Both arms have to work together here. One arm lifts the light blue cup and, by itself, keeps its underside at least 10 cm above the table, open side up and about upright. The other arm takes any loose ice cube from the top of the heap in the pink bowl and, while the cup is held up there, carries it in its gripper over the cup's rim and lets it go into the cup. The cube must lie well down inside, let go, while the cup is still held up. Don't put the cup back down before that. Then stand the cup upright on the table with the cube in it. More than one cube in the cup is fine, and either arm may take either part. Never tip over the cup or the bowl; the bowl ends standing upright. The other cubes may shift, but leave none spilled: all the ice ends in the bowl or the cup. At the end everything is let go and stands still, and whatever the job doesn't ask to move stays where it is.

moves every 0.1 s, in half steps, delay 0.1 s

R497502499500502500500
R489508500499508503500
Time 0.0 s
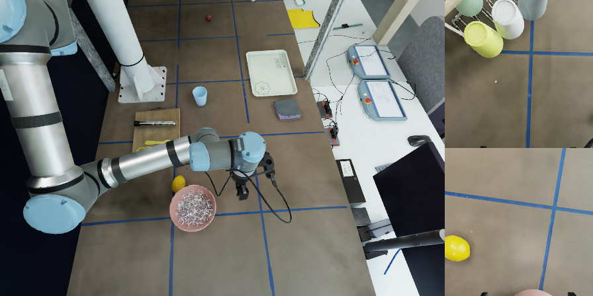C563 R516711323492600502520503402087 L487704709496600501507501400087

R478516499497518503500
R463526501496530506500
R447534499495542509500
R432542499493554509500
R419548498491564510500
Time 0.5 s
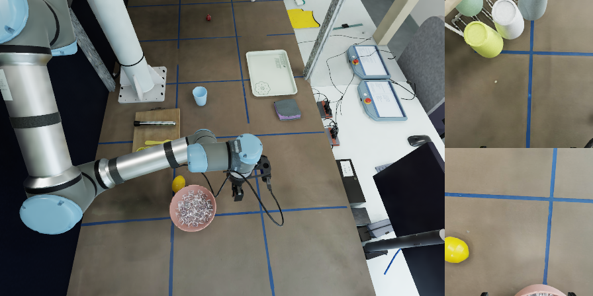C563 R511715322489599501506502400087 L487704709496600501507501400087

R408552498490572513500
R399554498488578514500
R392554496487582514500
R387552494482584514500
R387548494482586514500
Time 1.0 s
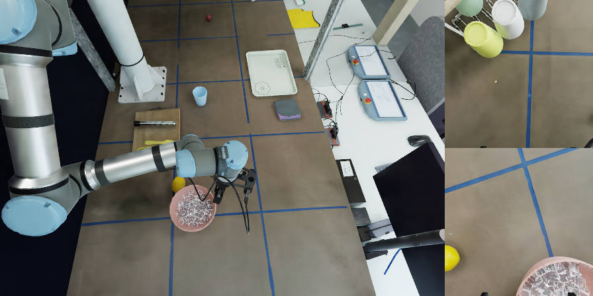C563 R496723321483599501467495406087 L487704709496600501507501400087

R388542494480584515500
R392536492480580513500
R399532493480574513500
R408526494481568511500
R421520493482558510500
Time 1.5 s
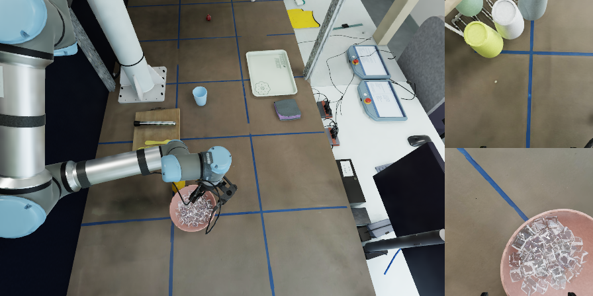C563 R480729320476597499432483428087 L487704709496600501507501400087

R435516495485548506500
R453510496489534505500
R471506497493522503500
R483502501496512502500
R492500501
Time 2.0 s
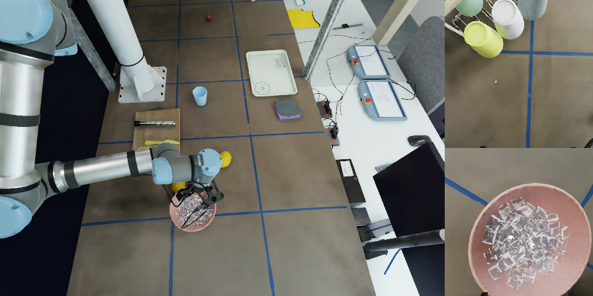C563 R472731319472596498420476445087 L487704709496600501507501400087

hold
hold
hold
hold
hold
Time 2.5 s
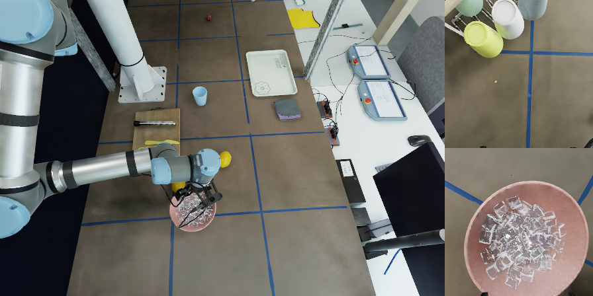C563 R472731320472596499419476446087 L487704709496600501507501400087

hold
L504504489502502499500
L512516458506508499500
L527534410514516498500
L537552347520526496500
L543568281523536488500
L534556311518530490500
L526562260514534483500
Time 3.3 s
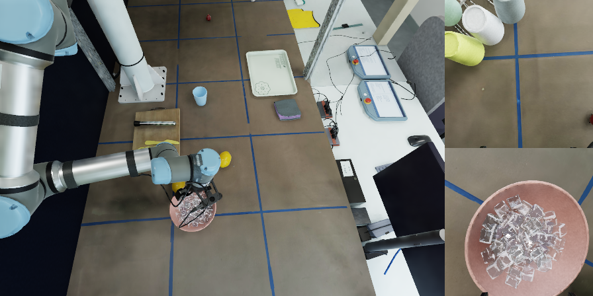C563 R472731320472596499419476446087 L491711690499599510496510401087

L509564213505536476500
L501550260502530480500
L482548214493532475500
L479532285492524482500
L457526242482524479500
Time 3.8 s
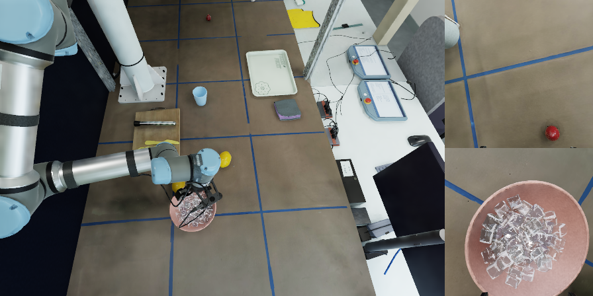C563 R472731320472596499419476446087 L492719653511599511481513403087

L435516217473524479500
L442510268477518482500
L426500262471516482500
L423492285470514487500
L431488323474510490500
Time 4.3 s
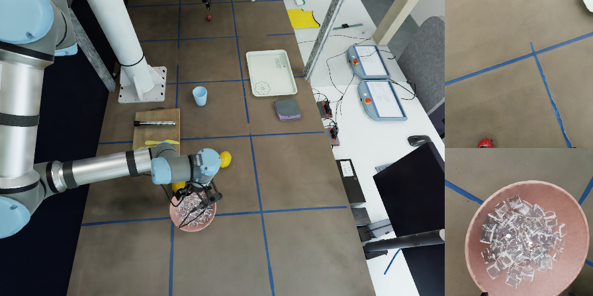C563 R472731320472596499419476446087 L484721616522598498471504404087

L448488374480508493500
L467490423488504497500
L483494460493502499500
L491496480
L496498491
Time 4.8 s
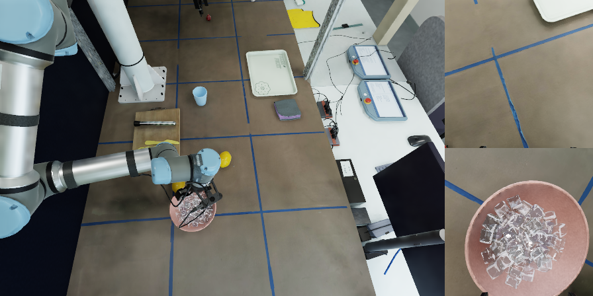C563 R472731320472596499419476446087 L478720601524597489469497405087

L498498494
L500498496
hold
hold
L506508484498506496500
L522530440494518492500
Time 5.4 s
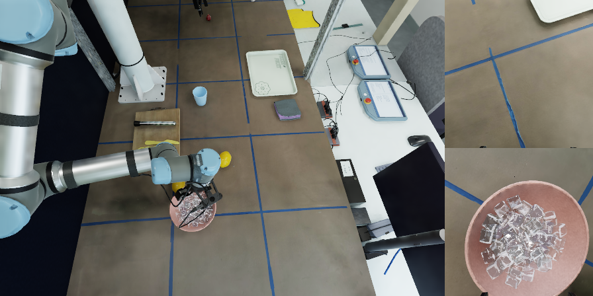C563 R472731320472596499419476446087 L477720600524596489468497405087

L542560369488538483500
L557594282481560476500
L547582306484552478500
L540596234477566471500
L525570295482548477500
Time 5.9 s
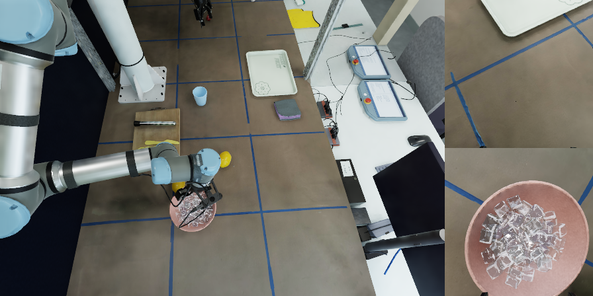C563 R472731320472596499419476446087 L484730576529593476447494415087

L511578221474560470500
L502558282481546476500
L478560207471556469500
L478544272478542475500
L452540207470550470500
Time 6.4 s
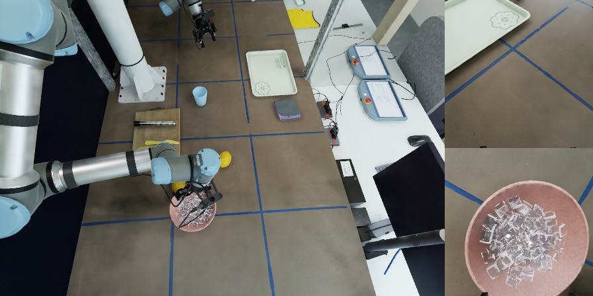C563 R472731320472596499419476446087 L485739538532584456425494434087

L458526276476538475500
L433518228470542471500
L445510295477530477500
L425502269472532475500
L419492276473530477500
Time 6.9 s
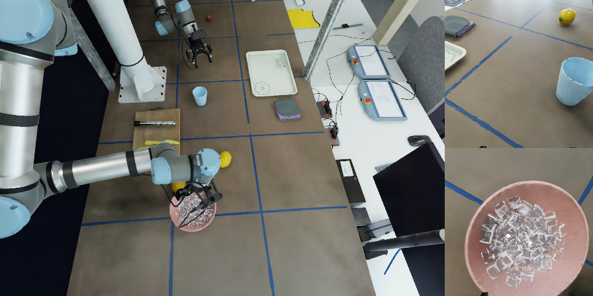C563 R472731320472596499419476446087 L477742501532572438413497451087

L425490306474524481500
L443490361483518486500
L464494415490510491500
L481498456494506496500
L491502480
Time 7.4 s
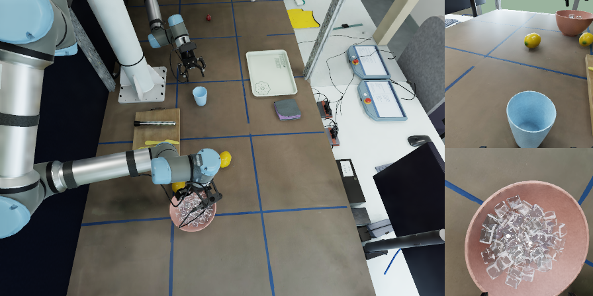C563 R472731320472596499419476446087 L468741478531562428408500461087

L496504491
L498504496
hold
hold
hold
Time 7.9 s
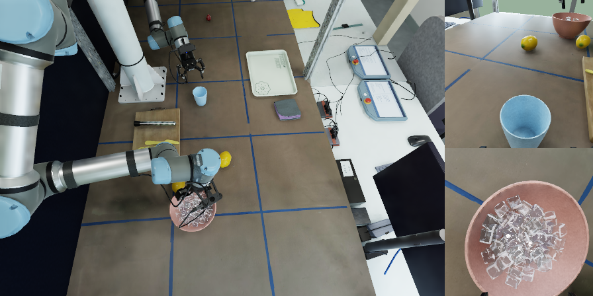C563 R472731320472596499419476446087 L467741477530561427408500461087

hold
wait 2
R498504490507490501460 L504506494
R497508482513478501460 L506514484
R494512472520468502460 L508520477
R493516468524462501490 L512524471
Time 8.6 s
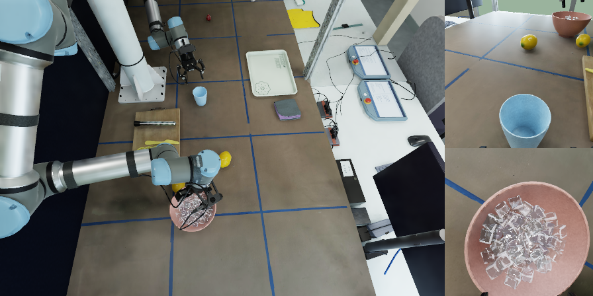C563 R471732318472596500423478441073 L468742476530562427408500461087

R490518467527458502473 L513526468
R490522467529456501488 L512526467
R487526471529456501500 L514526466
R486528473529456501500 L514526466
R486532478529456501500 L515528465
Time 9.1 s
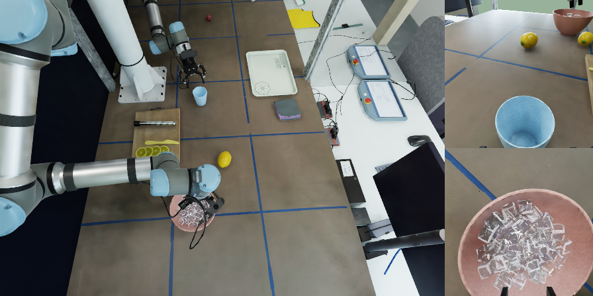C563 R470735314471595507438487423047 L469746471530562427408500461087

R486534482529456501500 L515528465
R486536487527462502500 L515528465
R486538493522466501500 L515526465
R487538499515476500500 L515526465
R486540504511484500500 L515526465
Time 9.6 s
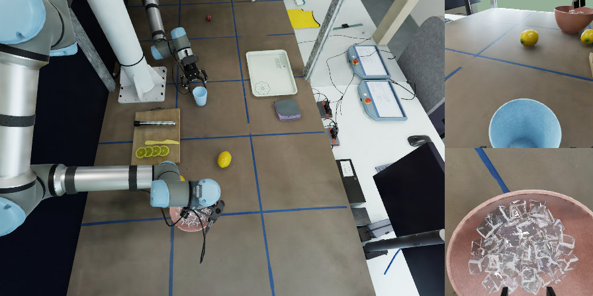C563 R468740311468594514455498411047 L471751466530562427408500461087

R487536506506492499500 L515524470
R486534504 L514520472
R490526502 L511516480
R492520501 L508512483
R494514502500500500460 L506506489500498500460
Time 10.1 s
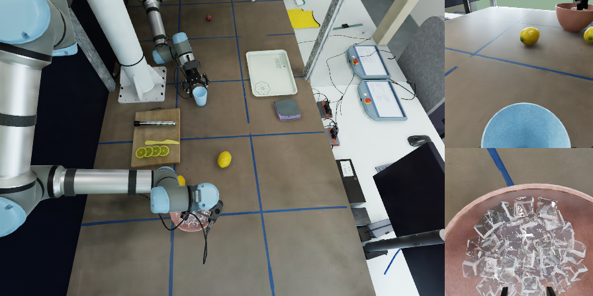C563 R466745312468593515458500409047 L473754462530562427408500462087

R496508502500500500460 L506502493500498500460
R498504501500500500460 L505500496500498500460
L503500497
R498502501501500502467 L502500499500500500460
R497500499501500502480 L502500499499500498460
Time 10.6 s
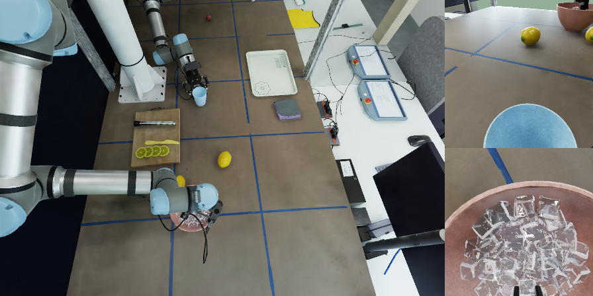C563 R466746312468593515458500409021 L474755461531562428408500461074

R501480497501500502480 L500482500500500500460
R507458495498500501480 L500464500
R515426520500504500490 L500430500
R522398545501506497490 L501400502
R526384571503510497490 L501378502
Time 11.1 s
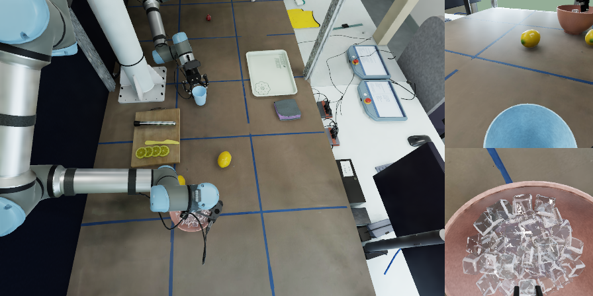C563 R466740313467593515458500409021 L474749461531562428408500461074

R529378592502512495490 L499362503
R531380608504514494490 L499356503
R532382619502514495490 L500352504
R525410594503512497490 L500386504
R517438565501508497490 L500422504
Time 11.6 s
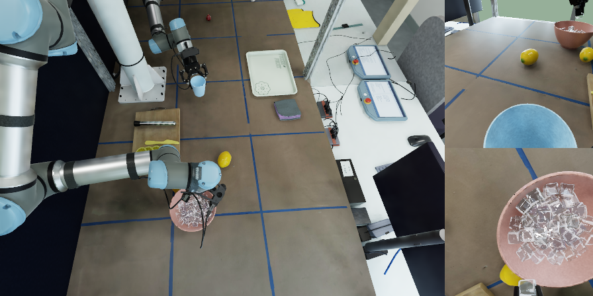C563 R471723327470594519452502412021 L474729461531562428408500461074

R509464537 L500456504
R506482519 L499478503
R502490510 L499490503
R502494506
R502496504 L500506500
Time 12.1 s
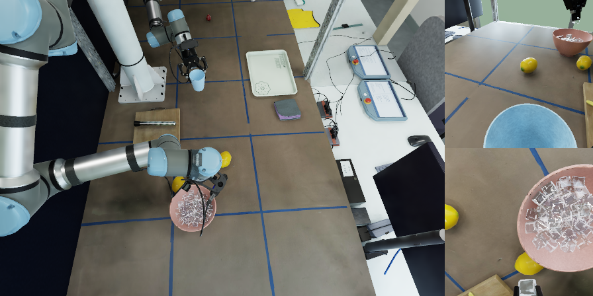C563 R472719332471594519450503413021 L474722461531562428408500461074

L500508500
L500508500
L500508500
L500506500
L500504500
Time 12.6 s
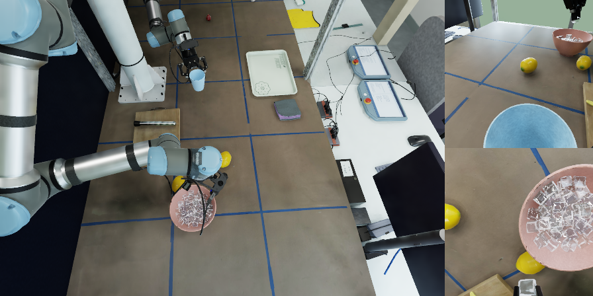C563 R472718332472594519450503414021 L474723461531562427408500461074

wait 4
R502502504
R510500513
R522500532496500500490
R537498556493502499490
R550498581490502498490
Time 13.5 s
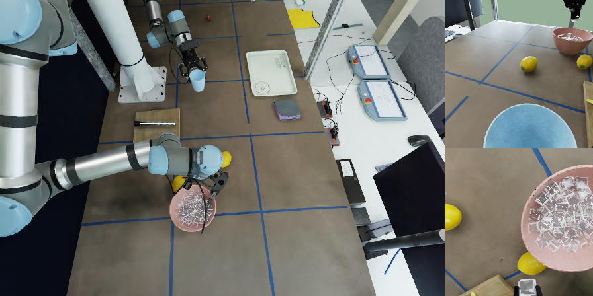C563 R474718334472594519450502414021 L474724461531562428408500461074

R561496611488502497490
R568496638487504495490
R571496665487504495490
R569494692488506492490
R563492717490508491490
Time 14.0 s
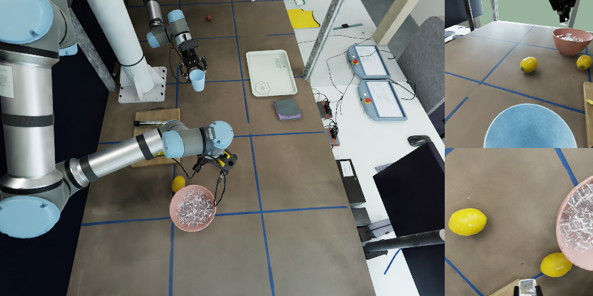C563 R483718353474596513448497414021 L474723461531562428408500461074

R553490741493510488490
R540486759497512488490
R525488705498508490490
R511484713502510490490
R498480723505512491490
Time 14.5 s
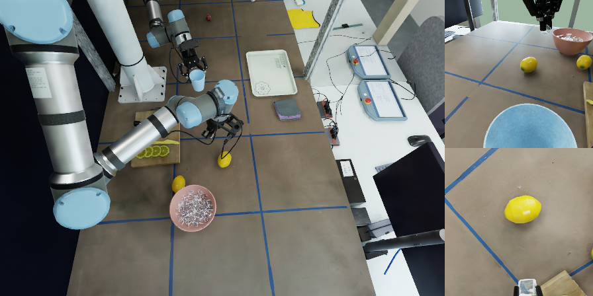C563 R491717387479597511444497417021 L474723461531562428408500461074

R484474746509514492490
R469466763512518493490
R471472706510514493490
R459466705513516494490
R449462700514516498490
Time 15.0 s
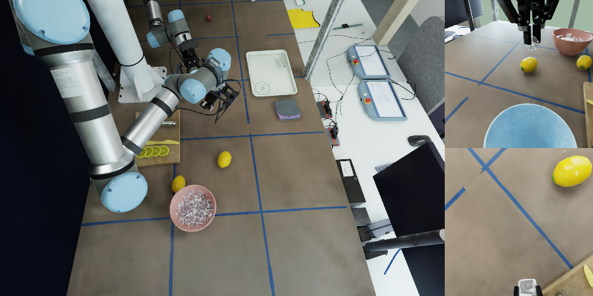C563 R488713421484597517438503422021 L474723461531562427408500461074

R438456705517516499490
R432450701520518500490
R430448687519516503490
R432452662519516503490
R440458630514512503490
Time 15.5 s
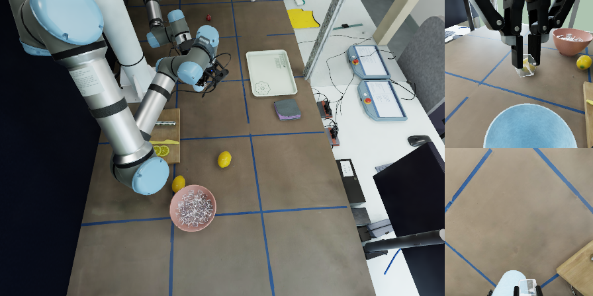C563 R479707450486595526431510428021 L474723461531562428408500461074

R455468593512510502490
R470478561507506501490
R483486536
R491490519
R495494509
